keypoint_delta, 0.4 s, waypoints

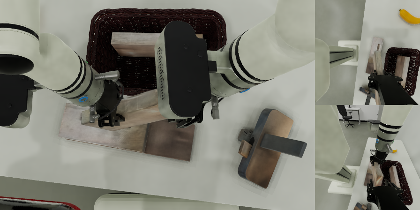R -72 576 133, -53 85 -2, -6 -2 100, 52. L -184 640 136, 8 100 -6, -2 6 100, 28. Camera 850, -17 96 21, 99 17 0

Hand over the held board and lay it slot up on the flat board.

R465501511502496483508509492 L501500498495499471494502527
